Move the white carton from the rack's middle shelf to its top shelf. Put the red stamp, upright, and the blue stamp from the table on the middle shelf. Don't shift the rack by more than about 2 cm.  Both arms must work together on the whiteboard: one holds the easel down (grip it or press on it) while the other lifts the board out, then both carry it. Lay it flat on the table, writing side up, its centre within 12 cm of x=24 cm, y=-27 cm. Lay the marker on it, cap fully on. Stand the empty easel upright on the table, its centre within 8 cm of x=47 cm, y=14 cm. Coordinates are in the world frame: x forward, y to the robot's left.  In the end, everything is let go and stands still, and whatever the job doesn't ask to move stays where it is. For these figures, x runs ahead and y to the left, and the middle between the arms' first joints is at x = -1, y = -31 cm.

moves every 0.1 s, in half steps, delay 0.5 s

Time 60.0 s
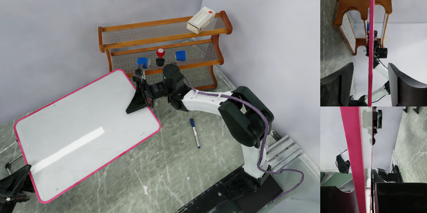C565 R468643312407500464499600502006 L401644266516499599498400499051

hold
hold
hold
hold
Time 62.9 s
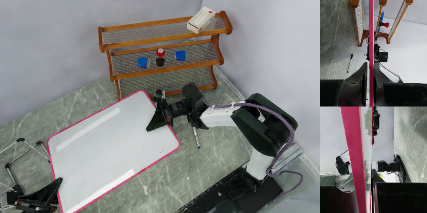C565 R489659297405507470512598484006 L418662256519513597486402516005

R517546491 L512538495
R513528493 L508520498
R511514492 L506508497
R511508492 L507504495
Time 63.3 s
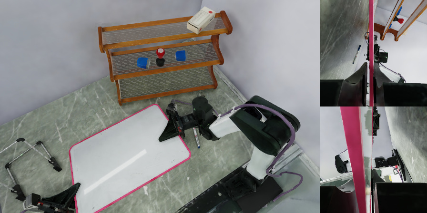C565 R498670291405513472520594472006 L426675253524522594478406528005

R513508493 L509502496
R513508493 L507502495
R511508492 L507502495
R510506494 L507502495
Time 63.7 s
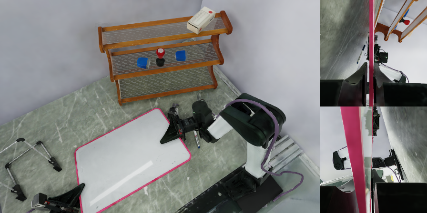C565 R498675291405512473520594472006 L427680253525523594479407529005

R509506496 L507502495
R505504498 L505502496
R504504500 L505500496
R503504499 L504500497
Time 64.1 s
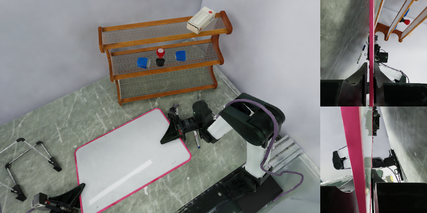C565 R499675291404512473520594472006 L427680253525523594479407529005

R503504499 L504500497
hold
hold
hold
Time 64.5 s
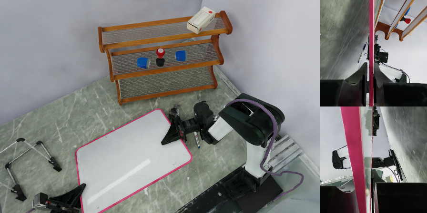C565 R499676290404512473520594472006 L427680253526523594479406529005

hold
hold
R500502500498500499531
R500502500498500499531
